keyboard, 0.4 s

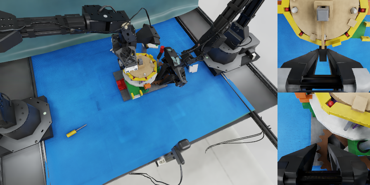R 116 616 379, -65 71 -25, -35 0 94, 20. L -45 499 378, -2 100 3, 38 4 -93, 13. Camera 646, 2 89 46, 100 -2 0

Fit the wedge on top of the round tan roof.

R> x20 L> a2 f1 s3 k1 j1 x13
